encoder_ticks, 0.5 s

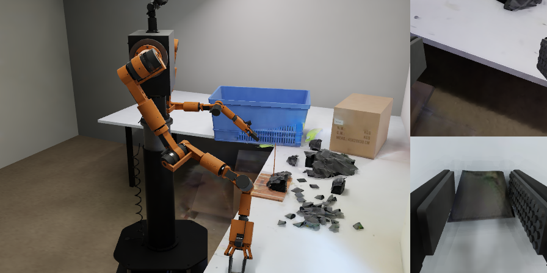R joints 121 -84 -48 -46 -56 64 84, 360 -704 17, -15 -60 -79, -97 26 0, 39. L joints -81 -89 103 -101 16 45 -21, 561 402 138, 75 2 -66, 3 -100 0, 73. Torso joints 112. Base. Camera 255 -1899 987, -1 94 -34, 100 1 0
3420,1093,1506,1525,1406,2781,3007,39,1131,1034,3217,901,2236,2558,1814,73,112,0,0,2048

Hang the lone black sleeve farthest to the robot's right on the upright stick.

3409,1078,1522,1438,1449,2812,2937,34,1131,1034,3217,901,2236,2558,1814,73,112,0,0,2048
